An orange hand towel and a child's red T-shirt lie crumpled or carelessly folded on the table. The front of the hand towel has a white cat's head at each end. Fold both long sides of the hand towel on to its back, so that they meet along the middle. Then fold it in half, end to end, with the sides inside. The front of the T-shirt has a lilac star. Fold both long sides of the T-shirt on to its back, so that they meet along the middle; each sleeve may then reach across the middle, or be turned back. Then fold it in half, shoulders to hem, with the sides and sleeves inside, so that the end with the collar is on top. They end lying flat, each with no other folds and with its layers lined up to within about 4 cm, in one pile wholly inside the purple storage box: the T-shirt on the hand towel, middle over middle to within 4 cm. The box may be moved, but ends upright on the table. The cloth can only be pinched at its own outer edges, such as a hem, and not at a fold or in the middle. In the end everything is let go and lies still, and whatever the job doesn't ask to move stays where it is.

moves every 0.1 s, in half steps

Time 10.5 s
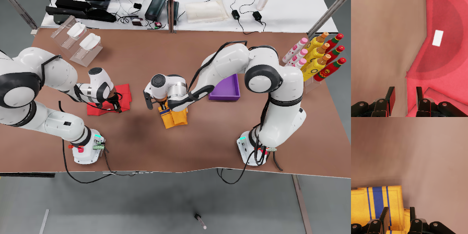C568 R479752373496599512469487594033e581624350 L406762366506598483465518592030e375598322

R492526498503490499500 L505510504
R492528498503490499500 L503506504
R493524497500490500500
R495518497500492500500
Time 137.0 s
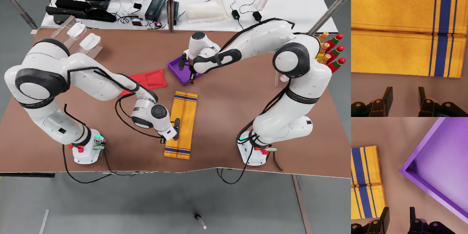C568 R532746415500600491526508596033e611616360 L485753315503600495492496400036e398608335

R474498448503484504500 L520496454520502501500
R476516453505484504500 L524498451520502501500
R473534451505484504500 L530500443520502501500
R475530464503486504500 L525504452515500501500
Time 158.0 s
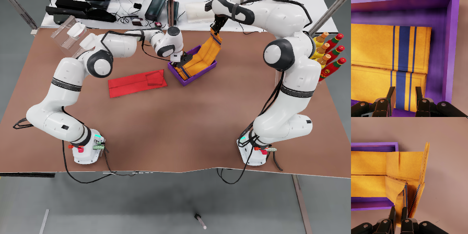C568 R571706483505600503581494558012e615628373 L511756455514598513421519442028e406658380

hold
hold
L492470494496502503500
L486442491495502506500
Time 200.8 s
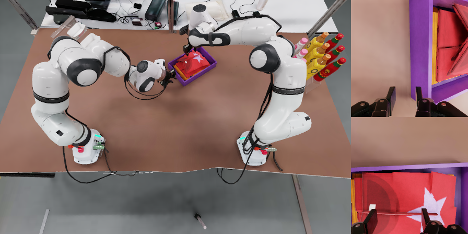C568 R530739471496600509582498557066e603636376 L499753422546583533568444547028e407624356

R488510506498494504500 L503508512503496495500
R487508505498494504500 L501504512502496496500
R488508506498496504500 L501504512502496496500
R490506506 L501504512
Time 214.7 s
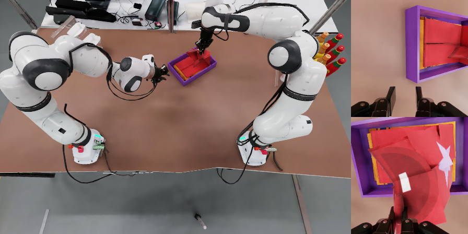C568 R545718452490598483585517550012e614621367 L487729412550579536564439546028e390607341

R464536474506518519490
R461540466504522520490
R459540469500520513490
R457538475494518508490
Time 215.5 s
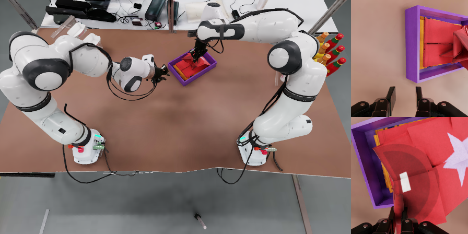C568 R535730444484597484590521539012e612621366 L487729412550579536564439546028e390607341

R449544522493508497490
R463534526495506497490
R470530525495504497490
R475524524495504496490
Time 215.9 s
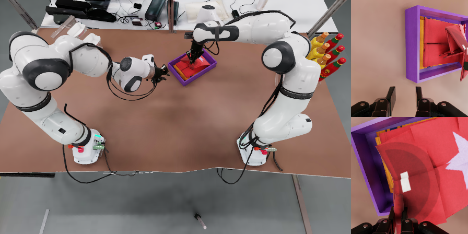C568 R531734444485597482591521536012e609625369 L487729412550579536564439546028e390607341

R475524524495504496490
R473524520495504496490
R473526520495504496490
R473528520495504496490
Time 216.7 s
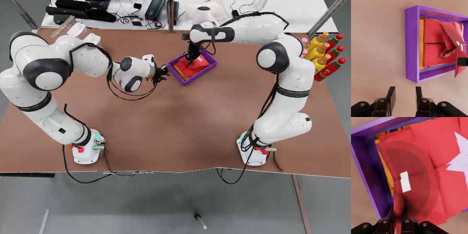C568 R528737445487597481592519535012e606629372 L488729412550579536564439546028e390607342

R489512517
R488510516
R489506514
R490502511
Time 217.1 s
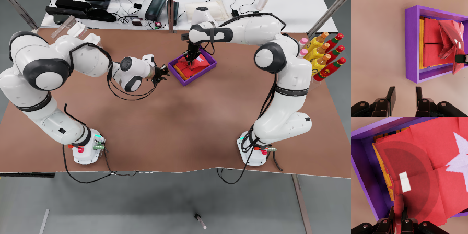C568 R527739447488597481592518534012e605631374 L488729412550579536564439546028e390607342

R496496505
R498494499
R500492496
R501494494
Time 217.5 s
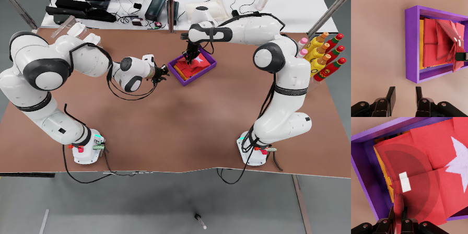C568 R526739448488597481592518534012e605633374 L488729412550579536564439546028e390607342

R503496495
R504496495
R506498496
R506498496
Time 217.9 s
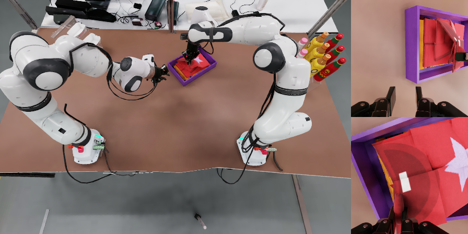C568 R526739448488597481592518534012e605633374 L488729412550579536564439546028e390607342

R506498496
R506498496
R504498495
R504498495
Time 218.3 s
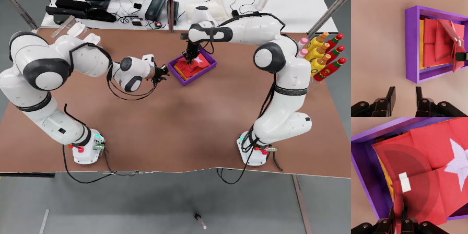C568 R526738448488597480592519534012e605632374 L488729412550579536564439546028e390607342

R504498495
R504498495
R502498496
hold
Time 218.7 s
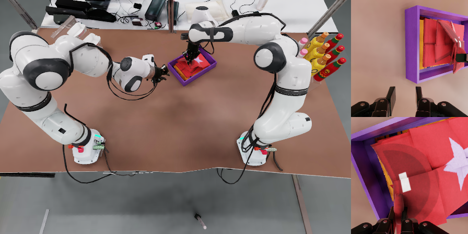C568 R526738447488597480592518534012e605632374 L488729412550579536564439546028e390607342

hold
hold
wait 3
R494518499504500495490
R487534494508500488490
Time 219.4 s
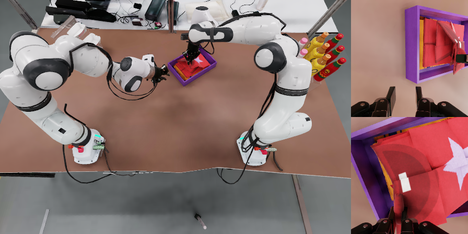C568 R527739447489598481593517534012e605632374 L488729412550579536564439546028e390607342

R481548489513500482490
R474556485515500478490
R474562490518498477490
R477566493519498480490
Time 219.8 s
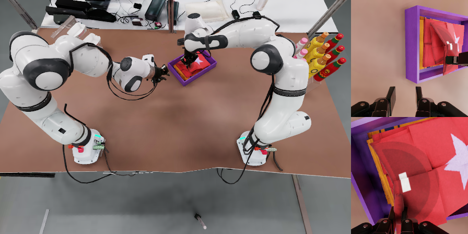C568 R525745443500599488593504535012e601632372 L488729412550579536564439546028e390607342

R480568499520498481490
R484570501520500481490
R488554506513500486490
R491536509508500493490
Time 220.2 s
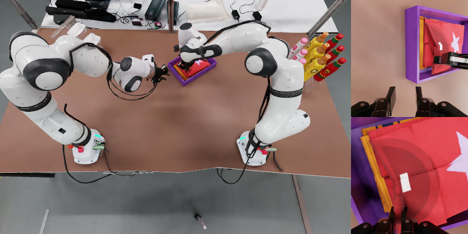C568 R523752441509600496593493536012e596633371 L488729412550579536564439546028e390607342

R494522513504500497519
R496514518504502500519
R496512518503502499519
R493512514503500499509
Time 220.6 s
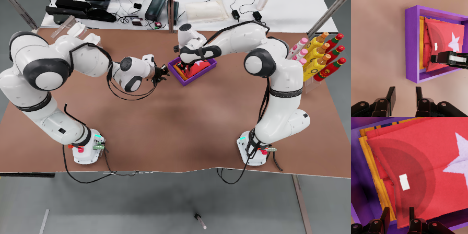C568 R523753442509600497593493536031e595634371 L488729412550579536564439546028e390607342

R493512510
R489510508
R490508506
R492504507
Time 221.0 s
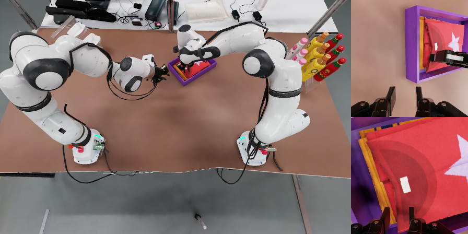C568 R523754442509600498593492536031e594634371 L488729412550579536564439546028e390607342

R497500505
hold
hold
R508452502502498501500
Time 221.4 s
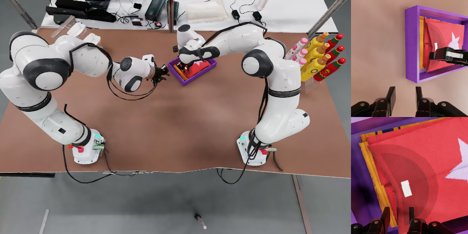C568 R522754444509600498593492536031e594635371 L488729412550579536564439546028e390607342

R513410502503494504500
R528370507506486510500
R542344505506478514500
R560336500508472520500
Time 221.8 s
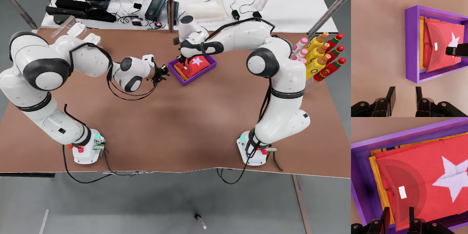C568 R522739450504600504591494540031e597629368 L488729412550579536564439546028e390607342

R571342490507468523500
R561394476503476517500
R543442467501484512500
R521484461498490508500
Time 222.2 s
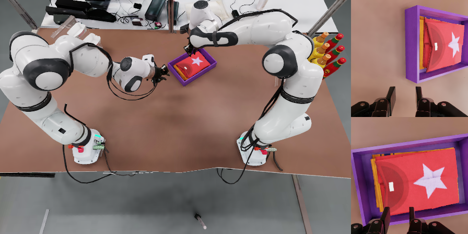C568 R530722453498600509587498548031e606619361 L488729412550579536564439546028e390607342

R504504460495492506500
R501506465495494506500
R503500470495494506500
R506496478497496505500
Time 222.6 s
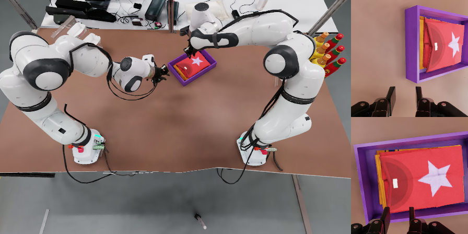C568 R529723450496600507586500550031e606618361 L488729412550579536564439546028e390607342

R511492483
R508492488
R503494493
hold
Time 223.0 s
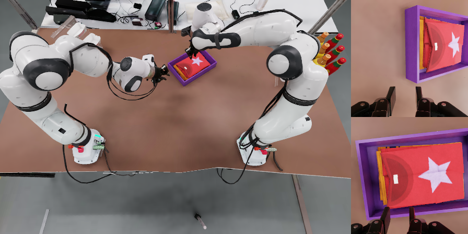C568 R531722448495600507586501551031e608616358 L488729412550579536564439546028e390607342

hold
R496504503
R497504505
R497504505
R497504505
R497504505
R497504505
R497504505
R497504505
R497504505
R497504505
R498502504
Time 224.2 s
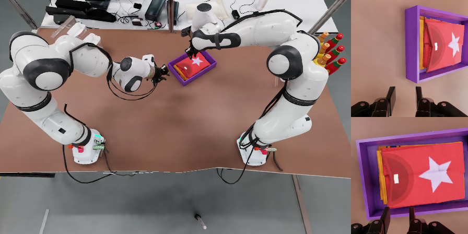C568 R531723447495600507586501551031e608616358 L488729412550579536564439546028e390607342

R498500504
R498498504
R496498503
hold
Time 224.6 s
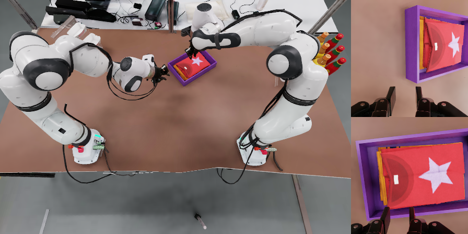C568 R531723448494600507586501551031e608616358 L488729412550579536564439546028e390607342

hold
hold
hold
hold
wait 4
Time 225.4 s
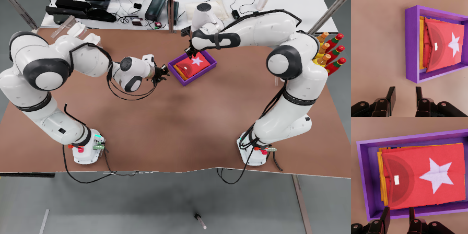C568 R530723448494600507586501551031e607616359 L488729412550579536564439546028e390607342

hold
hold
hold
hold
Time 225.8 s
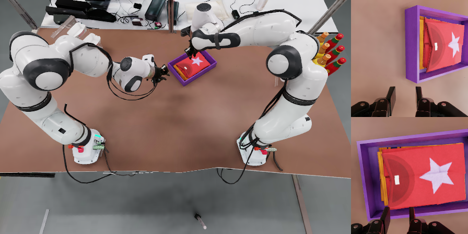C568 R530723448494600507586501551031e607616359 L488729412550579536564439546028e390607342

hold
hold
hold
hold
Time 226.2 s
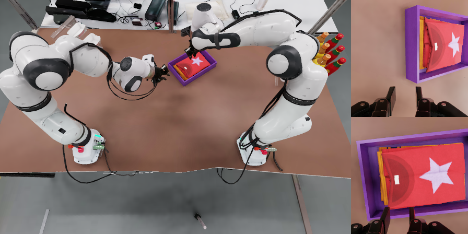C568 R530723448494600507586501551031e607616359 L488729412550579536564439546028e390607342

done
